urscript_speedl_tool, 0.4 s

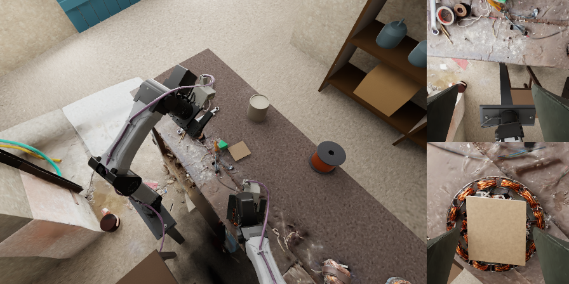R 124 926 222, 11 77 63, 99 0 -16, 87. L -79 652 451, 37 87 33, 67 0 -74, 87. Camera 972, 0 86 51, 100 0 0

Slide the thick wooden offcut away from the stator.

speedl(in_tool([0.000, -0.001, 0.001, 0.00, 0.00, 0.00]), a=5) # right
rq_move(8) # right
speedl(in_tool([0.000, 0.000, 0.000, 0.00, 0.00, 0.00]), a=5) # left
rq_move(0) # left
